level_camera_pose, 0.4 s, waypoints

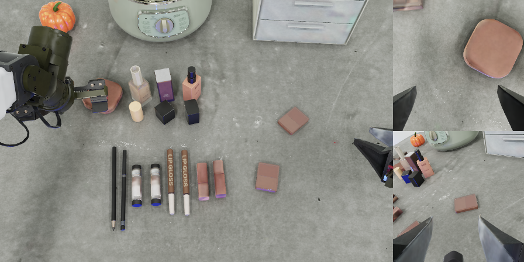R 293 586 305, -66 38 65, 75 29 59, 47. L -248 637 402, -7 92 38, 99 1 15, 87. Camera 703, 0 88 48, 100 0 0
R573646326434538565575529559047 L438659350493592538599501515087

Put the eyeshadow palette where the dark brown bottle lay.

R573646326434538565575529559048 L412662381492594534597500523088
